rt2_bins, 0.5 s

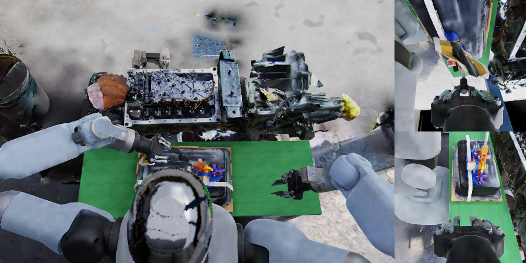R 199 -298 710, 2 45 -89, 100 3 4, 26. L 273 19 766, -4 -81 -58, 99 -11 10, 20. Camera -28 -38 1726, 38 1 -92, 6 -100 1

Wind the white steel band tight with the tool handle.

0 128 128 128 128 128 128 191 129 102 141 140 134 125 255
